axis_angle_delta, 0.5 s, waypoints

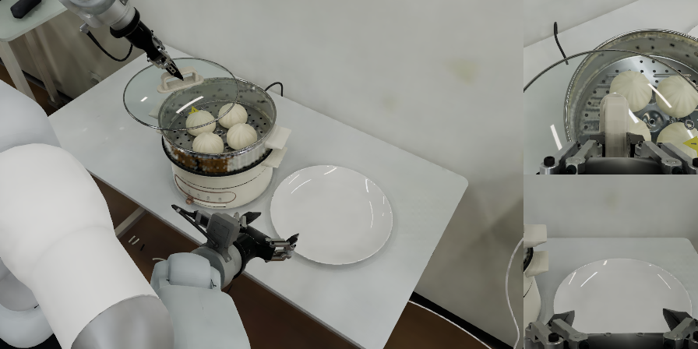R 334 -313 223, 87 0 -50, 1 -100 0, 90. L 504 99 309, 43 -25 -87, -49 -87 1, 22. Camera -96 -581 966, 53 38 -76, 58 -81 0

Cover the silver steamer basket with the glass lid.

right position: 0.0 0.0 0.0; rotation: -0.54 0.33 -0.78 0.1; gripper: 9.0
left position: 1.3 -6.2 -0.1; rotation: 0.04 -0.05 1.00 6.1; gripper: 0.0
